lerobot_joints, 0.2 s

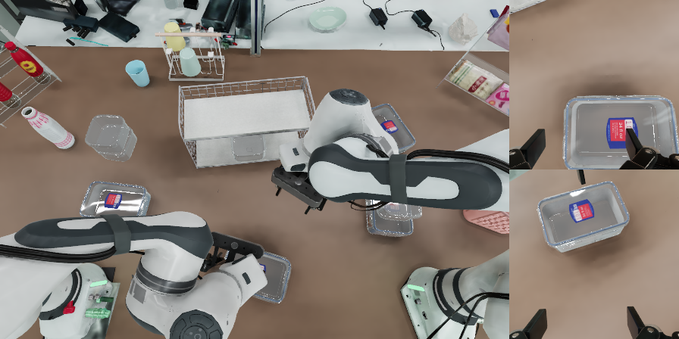R joints 49 -3 4 -137 28 130 -111, 222 -97 181, -30 20 -93, 54 84 0, 88. L joints -34 -5 -55 -144 29 143 -97, 68 50 158, 36 -10 -93, -27 -96 0, 88. Camera 1 4 909, 40 1 -91, 1 -100 0
{"right_j1.pos": 49.4, "right_j2.pos": -2.9, "right_j3.pos": 4.4, "right_j4.pos": -136.7, "right_j5.pos": 27.8, "right_j6.pos": 129.6, "right_j7.pos": -111.4, "right_grip.pos": 100, "left_j1.pos": -34.3, "left_j2.pos": -5.0, "left_j3.pos": -55.3, "left_j4.pos": -144.2, "left_j5.pos": 29.4, "left_j6.pos": 143.4, "left_j7.pos": -96.6, "left_grip.pos": 100}

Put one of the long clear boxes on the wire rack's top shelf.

{"right_j1.pos": 51.4, "right_j2.pos": 5.2, "right_j3.pos": 6.6, "right_j4.pos": -130.7, "right_j5.pos": 28.4, "right_j6.pos": 128.8, "right_j7.pos": -118.3, "right_grip.pos": 100, "left_j1.pos": -36.9, "left_j2.pos": 6.7, "left_j3.pos": -59.8, "left_j4.pos": -138.9, "left_j5.pos": 44.1, "left_j6.pos": 136.7, "left_j7.pos": -114.3, "left_grip.pos": 100}
